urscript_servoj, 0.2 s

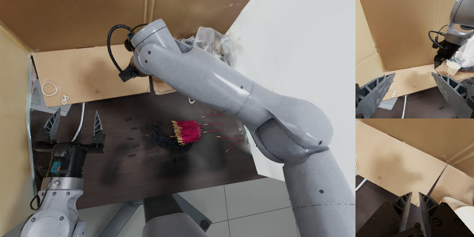R joints -26 -78 9 -66 111 59 -45, 497 49 98, 20 15 -97, 54 -84 -2, 14. L joints 138 -65 -92 -135 -20 11 8, 351 202 196, 95 -13 -29, -14 -99 -1, 83. Camera 271 68 713, 9 -22 -97, -10 -97 21
servoj([-0.4520, -1.3698, 0.1524, -1.1570, 1.9302, 1.0361, -0.7890]) # right
rq_move(211) # right
servoj([2.4170, -1.1356, -1.6005, -2.3530, -0.3407, 0.1856, 0.1411]) # left
rq_move(0) # left

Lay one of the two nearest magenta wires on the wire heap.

servoj([-0.2378, -1.4018, -0.2002, -1.1126, 2.1209, 1.0362, -0.6228]) # right
